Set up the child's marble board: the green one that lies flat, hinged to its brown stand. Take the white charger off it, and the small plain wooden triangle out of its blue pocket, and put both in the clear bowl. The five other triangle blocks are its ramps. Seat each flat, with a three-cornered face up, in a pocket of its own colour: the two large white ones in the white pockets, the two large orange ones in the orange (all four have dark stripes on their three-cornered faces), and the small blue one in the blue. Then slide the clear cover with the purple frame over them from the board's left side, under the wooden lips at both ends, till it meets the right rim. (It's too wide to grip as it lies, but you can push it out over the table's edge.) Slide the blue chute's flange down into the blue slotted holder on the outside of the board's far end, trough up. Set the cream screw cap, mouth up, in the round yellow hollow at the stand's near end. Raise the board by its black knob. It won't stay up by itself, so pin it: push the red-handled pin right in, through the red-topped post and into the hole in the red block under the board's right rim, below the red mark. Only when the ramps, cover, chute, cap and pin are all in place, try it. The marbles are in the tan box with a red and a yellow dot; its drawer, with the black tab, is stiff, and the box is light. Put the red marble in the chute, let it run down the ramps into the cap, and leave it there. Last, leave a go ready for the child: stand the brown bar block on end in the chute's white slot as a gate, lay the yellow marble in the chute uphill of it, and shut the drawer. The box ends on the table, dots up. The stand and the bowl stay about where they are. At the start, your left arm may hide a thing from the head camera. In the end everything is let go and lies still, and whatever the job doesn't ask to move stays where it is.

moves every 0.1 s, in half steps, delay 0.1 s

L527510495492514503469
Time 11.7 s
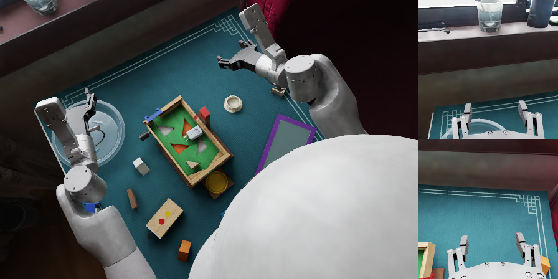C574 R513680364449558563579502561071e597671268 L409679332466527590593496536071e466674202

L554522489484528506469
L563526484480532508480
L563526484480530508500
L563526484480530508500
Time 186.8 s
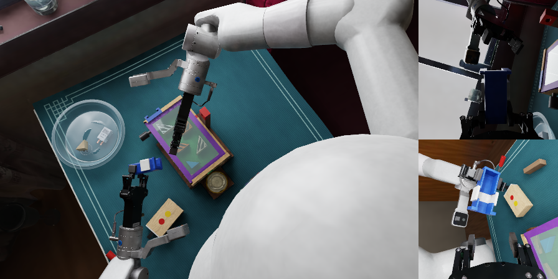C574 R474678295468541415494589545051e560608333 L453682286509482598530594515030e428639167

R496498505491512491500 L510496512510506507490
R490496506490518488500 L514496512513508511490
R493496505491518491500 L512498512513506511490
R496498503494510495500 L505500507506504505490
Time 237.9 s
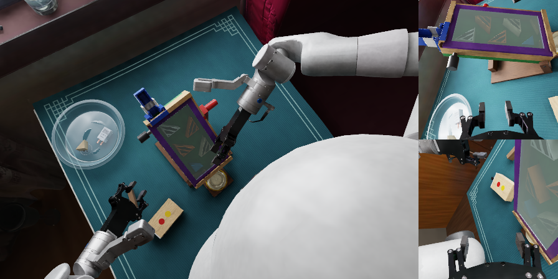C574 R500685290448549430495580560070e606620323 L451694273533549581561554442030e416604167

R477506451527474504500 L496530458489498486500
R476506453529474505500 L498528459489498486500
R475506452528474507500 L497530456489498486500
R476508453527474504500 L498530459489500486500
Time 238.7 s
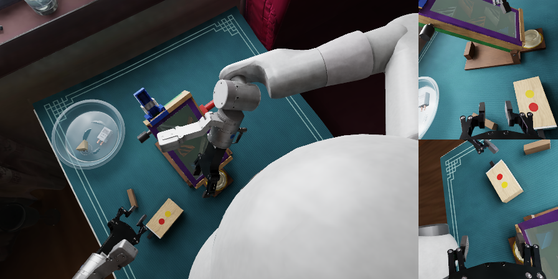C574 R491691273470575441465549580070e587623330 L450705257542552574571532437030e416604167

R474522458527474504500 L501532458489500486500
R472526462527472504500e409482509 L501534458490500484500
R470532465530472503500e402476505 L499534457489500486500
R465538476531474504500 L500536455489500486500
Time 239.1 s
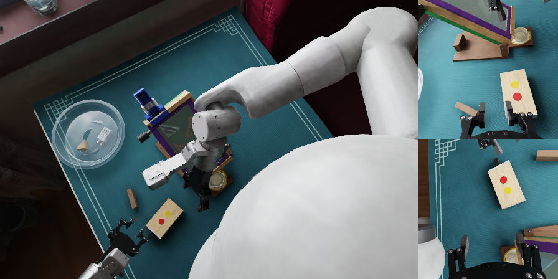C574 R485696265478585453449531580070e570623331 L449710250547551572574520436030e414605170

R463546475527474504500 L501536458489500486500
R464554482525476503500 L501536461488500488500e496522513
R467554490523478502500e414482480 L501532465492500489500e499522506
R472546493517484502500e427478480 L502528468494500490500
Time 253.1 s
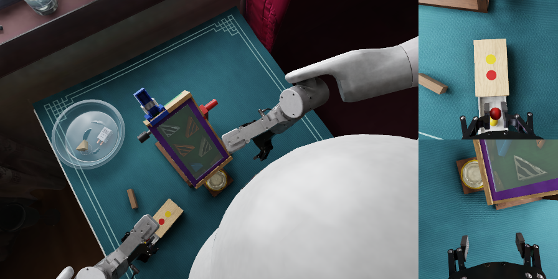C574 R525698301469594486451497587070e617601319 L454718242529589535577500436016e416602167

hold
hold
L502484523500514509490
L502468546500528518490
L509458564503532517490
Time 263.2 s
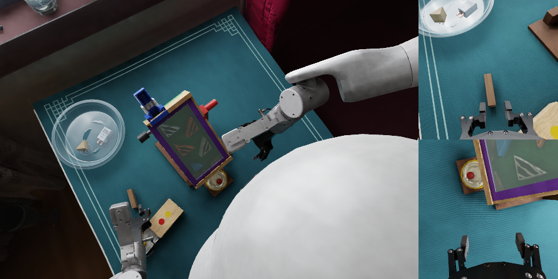C574 R525698301469594486451497587070e617601319 L443721260479570568596503527029e410619184

L498514490500490496500
L498514490500490496500
L497512492499492497500
L501506498
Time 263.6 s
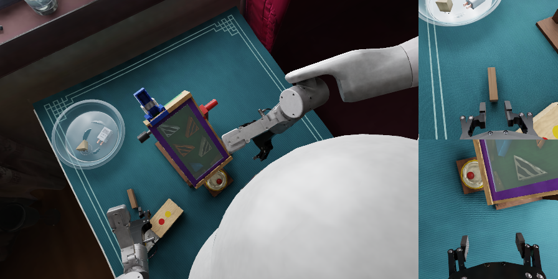C574 R525698301469594486451497587070e617601319 L442723259476571566594500533029e410620184

hold
hold
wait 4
L496512509
L492524521
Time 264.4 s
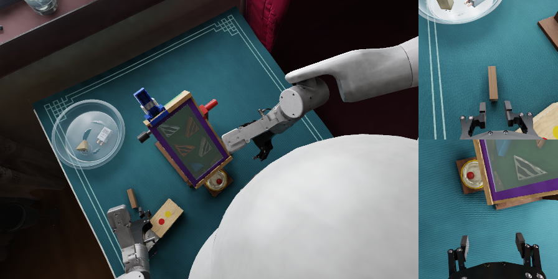C574 R525698301469594486451497587070e617601319 L442724259476571566594500534029e410622185

L490528529
L490528533
L492520525
L496510518
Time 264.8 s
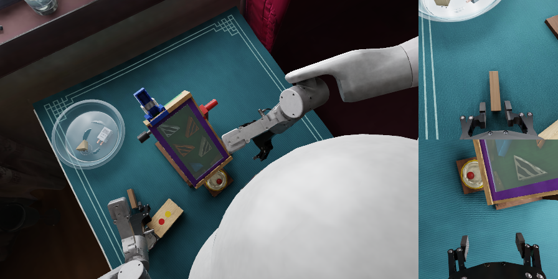C574 R525698301469594486451497587070e617601319 L440730263476572566594500534029e410625190

L496504509
L499500506
L498498504502500501479
L498498504502500501479
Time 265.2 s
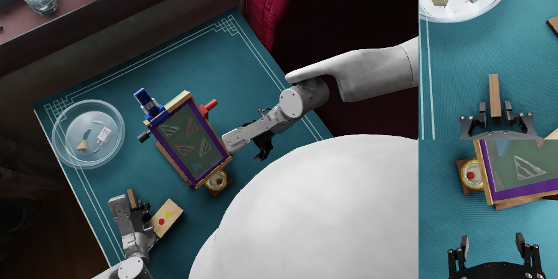C574 R525698301469594486451497587070e617601319 L440731265476571566594500534024e410627191

L499498502502500501487
L499498502500502500495
L502500501500502500495
L499498502500500500495
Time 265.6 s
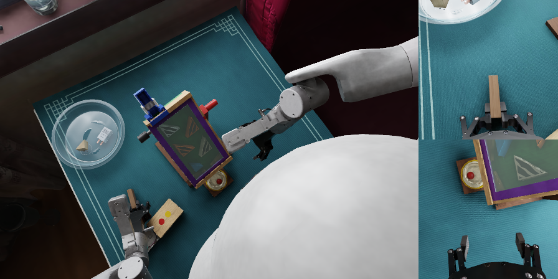C574 R525698301469594486451497587070e617601319 L440731265476571566594500534013e410626191

L499478502
L500458500
L498444504
L498438504
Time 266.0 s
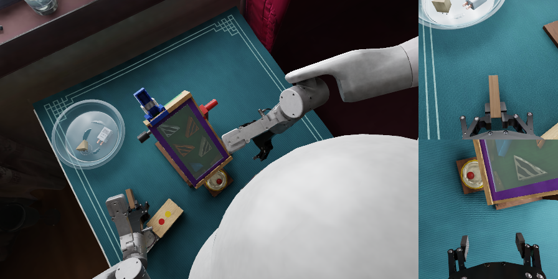C574 R525698301469594486451497587070e617601319 L440725265476571566594500534013e410623188

L498460504
L498486504
L501496503
L501496503
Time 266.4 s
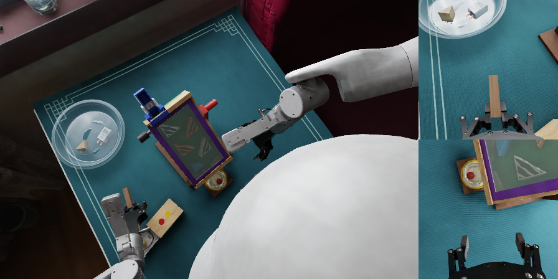C574 R525698301469594486451497587070e617601319 L440719265476571566594500534013e410619185

L501498503
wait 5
L503488508507512508490
L508478515514526516490
L506478510514528518490
L505478509512528517490
L504478511512528517490
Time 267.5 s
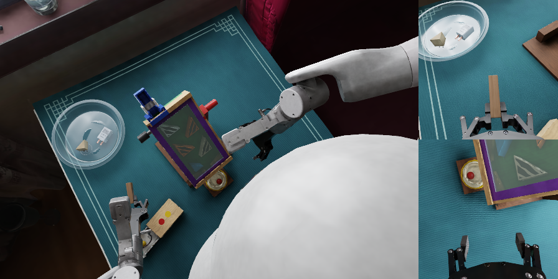C574 R525698301469594486451497587070e617601319 L442714269482562577598508516014e410618183

L504480511514528518490
L504480511514528518490
L504480511513528520490
L504480511513528520490
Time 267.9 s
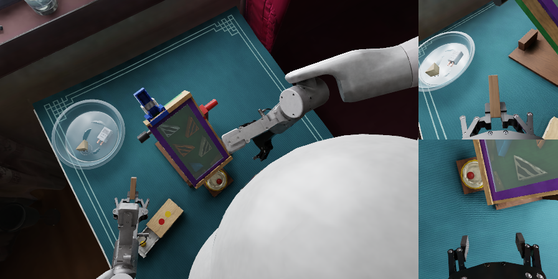C574 R525698301469594486451497587070e617601319 L444709272493551586598521496014e410615181

L505480512514528518490
L503480512514526518490
L503480512514526518490
L505480513515528519490
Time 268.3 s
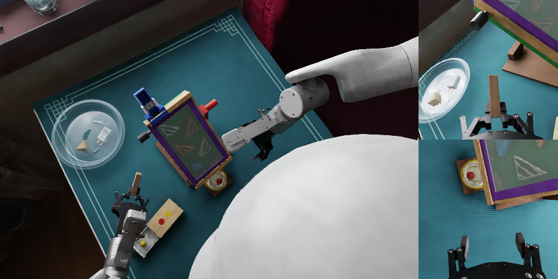C574 R525698301469594486451497587070e617601319 L446705274506541591591535478014e410614180

L502480514515528519490
L502482514514528518490
L501480516515528519490
L503480517515528519490
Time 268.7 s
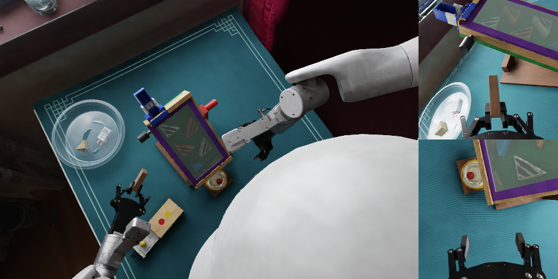C574 R525698301469594486451497587070e617601319 L448700277521533592579550464014e410613180

L506480516515528519490
L499488511508516511490
L495498506
hold
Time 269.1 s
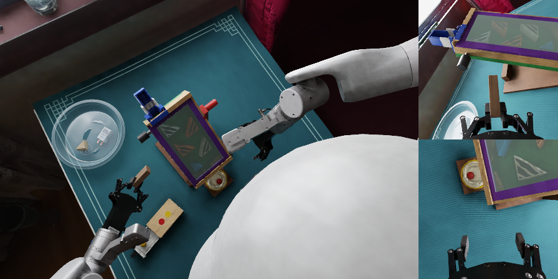C574 R525698301469594486451497587070e617601319 L449697279533528590568560457014e410612181

hold
L501490507507512508490
L505482512513524515490
L506480516515528519490
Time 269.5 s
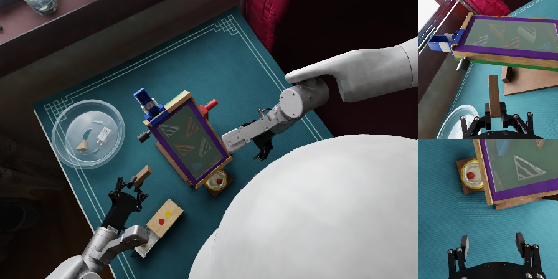C574 R525698301469594486451497587070e617601319 L450696280539526588560565454014e409612182

L506482516515528519490
L505482518515528519490
L505480518515528519490
L506480519514528520490
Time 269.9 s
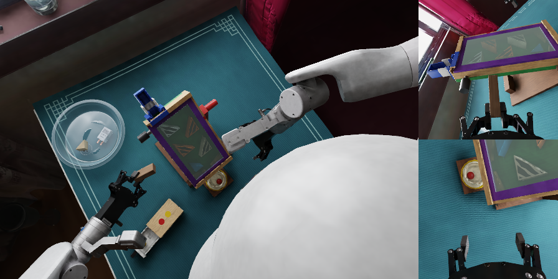C574 R525698301469594486451497587070e617601319 L452692283555523580540577451014e409613185

L507480517516528521490
L505480518516526521490
L505480518516526521490
L507480517516526521490
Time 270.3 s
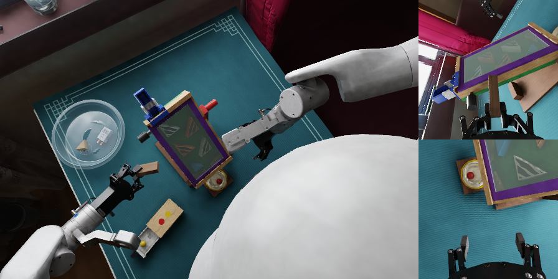C574 R525698301469594486451497587070e617601319 L455688286567525570516587454013e407612189

L506478519518524522490
L506478519517522524490
L506478519517522524490
L509478518517522524490
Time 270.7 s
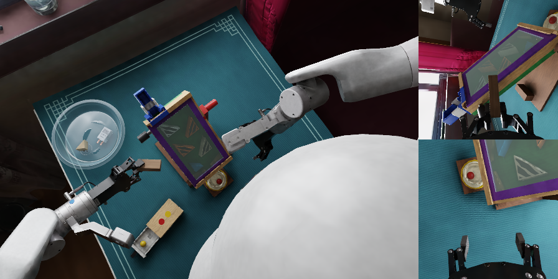C574 R525698301469594486451497587070e617601319 L456685289574529561492593464013e407612192

L509478518517522524490
L509478518519522525490
L509478518519520525490
L509478518518518527490
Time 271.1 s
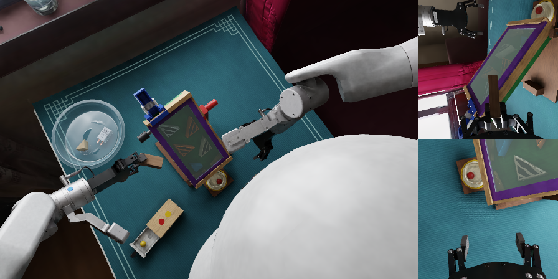C574 R525698301469594486451497587070e617601319 L458682291577535554473593477013e406610194

L510478516520518528490
L510478516520518528490
L510478516520516528490
L511478519523516527490
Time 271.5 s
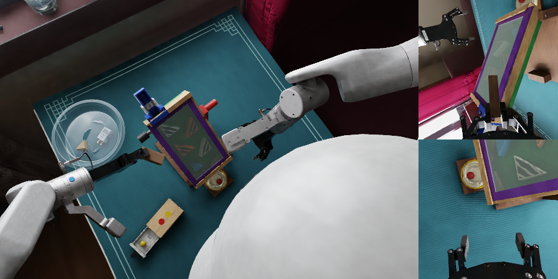C574 R525698301469594486451497587070e617601319 L459679294575545549452587495013e406608195

L510478516523516527490
L510480516520514528490
L510478516520512528490
L510478516522514528490
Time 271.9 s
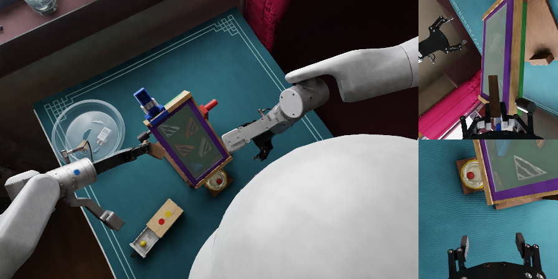C574 R525698301469594486451497587070e617601319 L461675298570553548435575513014e405606196

L508480515522514528490
L510480516523512527490
L511480514523514527490
L509480513522514528490
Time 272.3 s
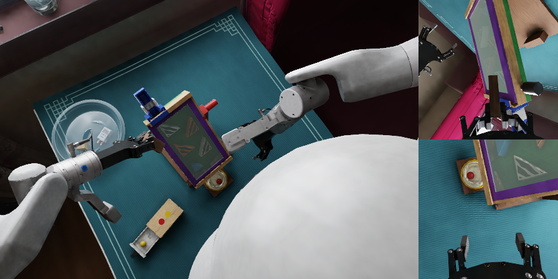C574 R525698301469594486451497587070e617601319 L462672301563559551423556531013e405605195

L510480516522512528490
L513480515520512528490
L511482514520514528490
L511482514523514527490
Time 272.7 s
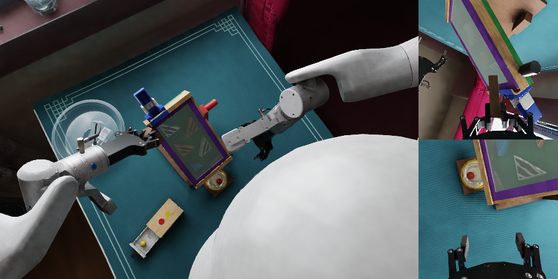C574 R525698301469594486451497587070e617601319 L463669304554564555417532545013e405603196

L511482514523514527490
L514484513520514528490
L513484515520514528490
L513484515522514528490
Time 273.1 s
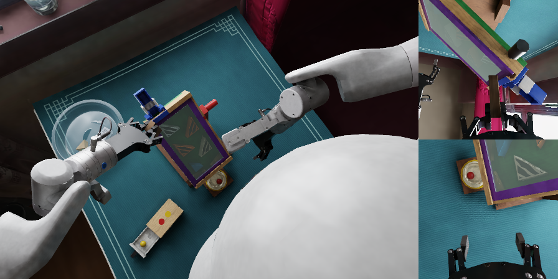C574 R525698301469594486451497587070e617601319 L465666307546566560418507556013e405602197

L512484512522514528490
L514486512521514526490
L512488512521514526490
L513490511520514528490
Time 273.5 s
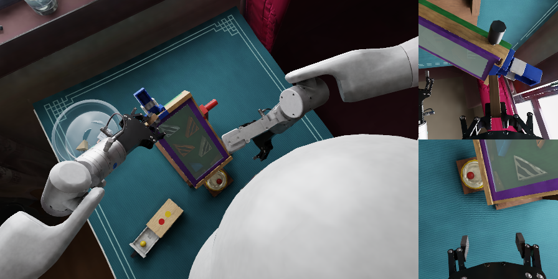C574 R525698301469594486451497587070e617601319 L466663311538564566425480563013e405601199

L513490511520512528490
L513492511520514528490
L513492511520514528490
L508502511512510517490
